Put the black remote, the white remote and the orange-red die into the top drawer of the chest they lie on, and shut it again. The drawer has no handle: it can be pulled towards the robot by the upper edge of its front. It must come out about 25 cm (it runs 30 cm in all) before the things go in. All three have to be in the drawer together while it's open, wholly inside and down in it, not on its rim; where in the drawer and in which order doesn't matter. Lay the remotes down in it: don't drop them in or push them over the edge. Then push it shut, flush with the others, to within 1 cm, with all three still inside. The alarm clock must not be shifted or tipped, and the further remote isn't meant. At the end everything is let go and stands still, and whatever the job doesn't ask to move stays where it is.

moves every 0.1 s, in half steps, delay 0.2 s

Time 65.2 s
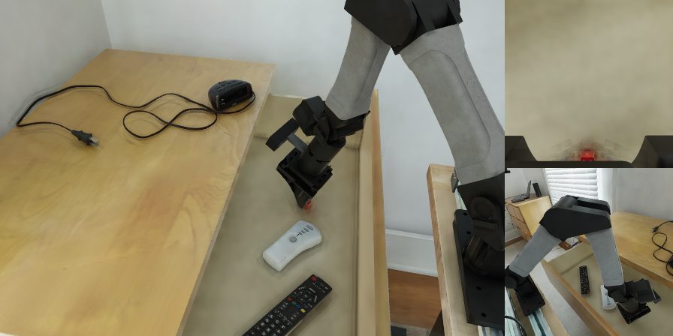C539 R529663424464590524559501581038

R507506493
R503504495
R502500497
R502500497
R502500497
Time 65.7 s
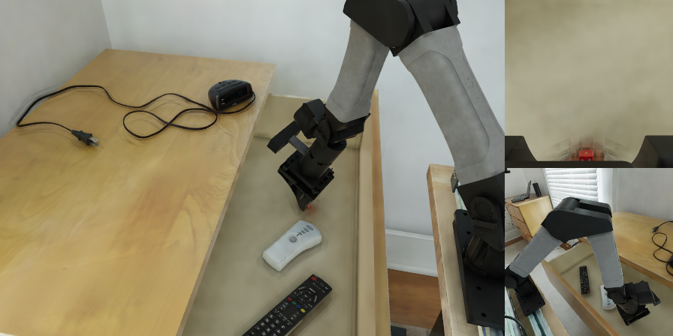C539 R530665423466591524561502580038

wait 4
R500480500
R500458500
R500424500
R494388508
R490356515507500505462
R491344513507500505462
R500344500502502504477
R505348489499504502500
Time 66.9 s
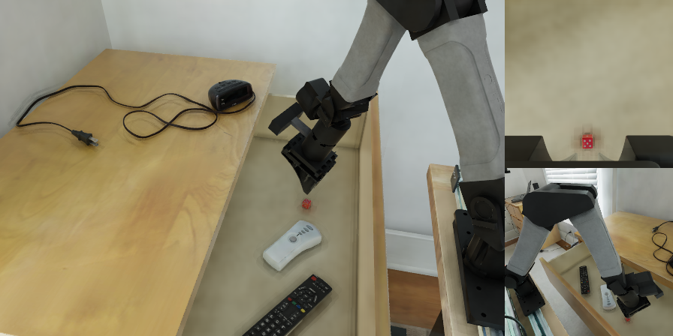C539 R529646425465590526560500580002

R527358480496506502500
R545362478498506503500
R566396475499506504500
R579430470498504506500
R585466459495498504500
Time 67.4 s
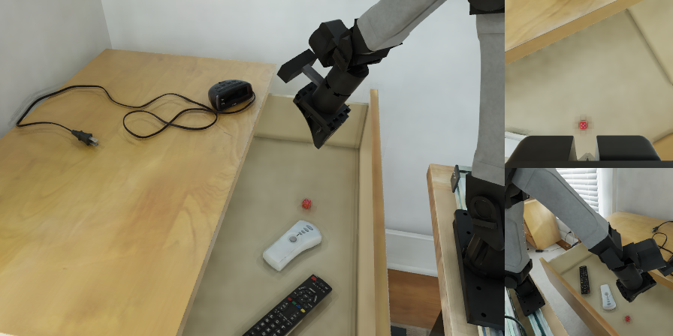C539 R535619425464587532565499576000

R557488460493494503500
R553488466498492503500
R553484473503490507500
R566482473504490508500
R553482483505492506500
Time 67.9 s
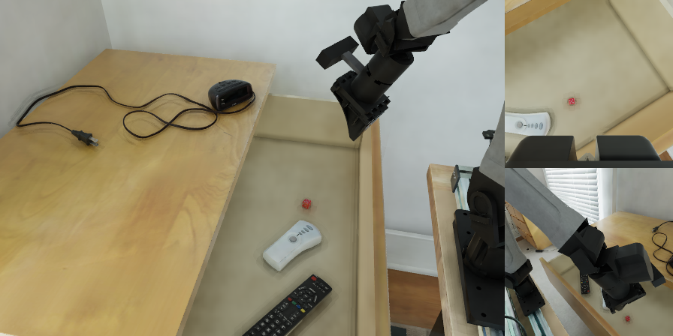C539 R551616419464588531568501573000

R550488484505490506500
R553492481505490506500
R562496475506490509500
R550494481505492506500
R528516488505488506500
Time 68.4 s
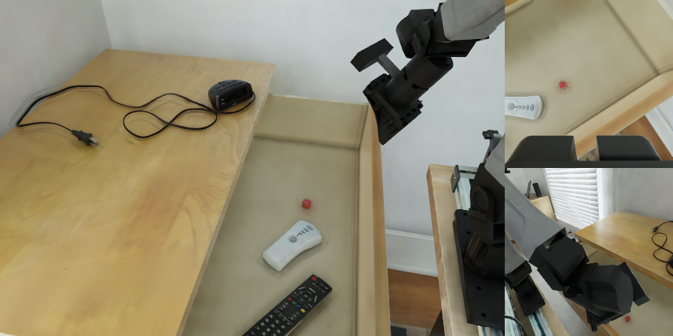C539 R566617416464587533570502571000

R512538494507486505500
R509552494505488506500
R507540500507492505500
R496530512509492504500
R487522522512492504500
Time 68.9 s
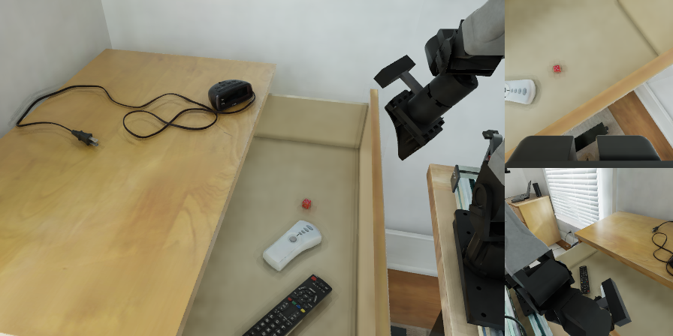C539 R573625411462587530570505572000

R484526523512492504500
R485526514508492503500
R486516512508494503500
R481508516508494503500
R477504516508494503500
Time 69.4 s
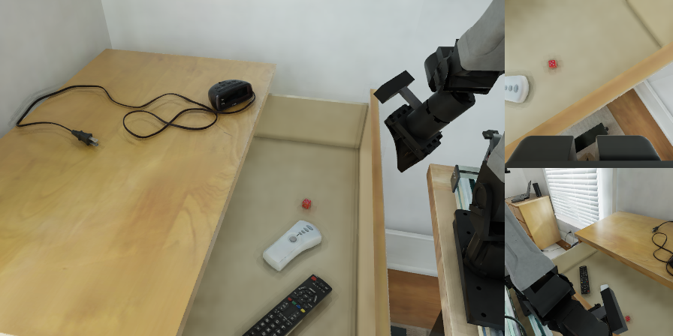C539 R573631412462587532569504572000

R474506513507494505500
R473508511505496503500
R475508507
R478504507
R485500507
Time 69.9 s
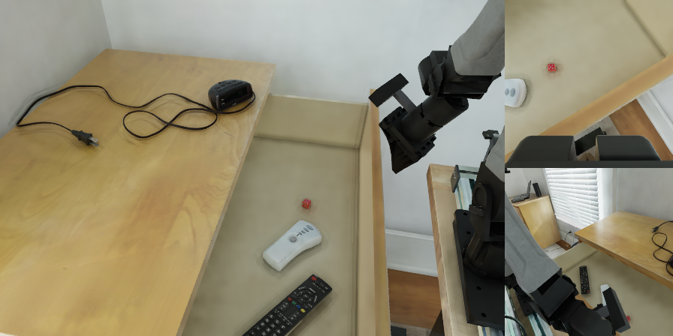C539 R571633414461586534568502574000

R489498505
R490498503
R492498501
R492498501
R493498500
